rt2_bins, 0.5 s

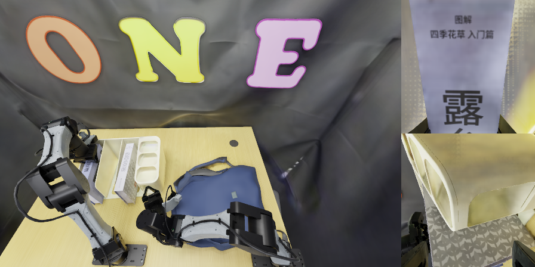R 193 207 133, 81 50 -31, -30 -9 -95, 68. L 337 512 152, 6 1 -100, 18 -98 0, 35. Camera -79 -8 816, 67 1 -74, 2 -100 0

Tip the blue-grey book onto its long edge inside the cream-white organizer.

0 128 128 129 130 128 128 81 129 127 128 128 128 128 179
